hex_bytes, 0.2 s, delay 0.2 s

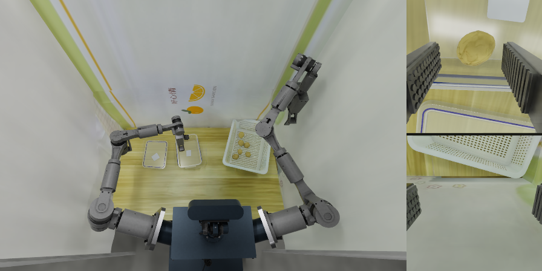R 418 915 580, -1 100 -2, -2 1 100, 81. L -123 1261 580, 0 100 1, 20 1 -98, 50. Camera 1324, 1 89 46, 100 -1 0

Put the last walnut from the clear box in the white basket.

8008008008008008000008038068A0800800800613
